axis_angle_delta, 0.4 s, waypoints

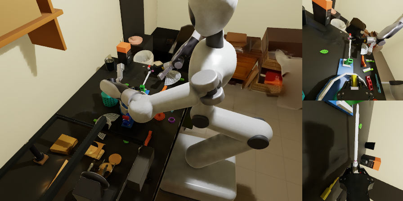R 426 -354 51, 87 0 -49, 49 1 87, 18. L 425 -60 97, -33 -71 -62, -87 -2 50, 20. Camera 44 879 976, 21 -69 -69, -96 -29 0

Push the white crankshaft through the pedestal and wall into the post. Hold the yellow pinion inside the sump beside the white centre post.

right position: 0.0 0.3 -0.3; rotation: -0.39 0.50 0.78 0.2; gripper: 0.0
left position: -0.2 -0.1 -0.3; rotation: -0.23 0.67 -0.70 0.3; gripper: 0.0
